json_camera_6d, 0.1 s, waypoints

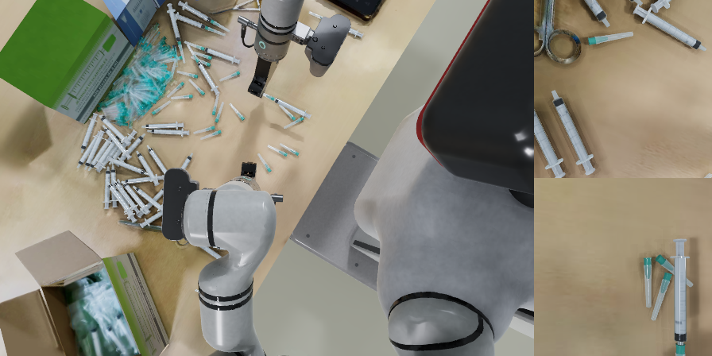R -15 -174 727, -15 31 94, -42 84 -34, 4. L -31 14 685, 4 -9 100, 7 -99 -9, 18. Camera 754, 1 -9 -100
{"right": {"position": [-0.015, -0.174, 0.727], "rotation": [0.895, 0.447, 0.001, -0.419, 0.840, -0.344], "gripper": 0.004}, "left": {"position": [-0.031, 0.014, 0.685], "rotation": [-0.996, -0.077, 0.036, 0.073, -0.993, -0.089], "gripper": 0.018}}

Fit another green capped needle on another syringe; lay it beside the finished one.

{"right": {"position": [0.009, -0.210, 0.732], "rotation": [0.889, 0.457, -0.001, -0.423, 0.821, -0.383], "gripper": 0.000}, "left": {"position": [-0.040, 0.037, 0.689], "rotation": [-0.999, 0.042, 0.020, -0.042, -0.999, -0.027], "gripper": 0.017}}
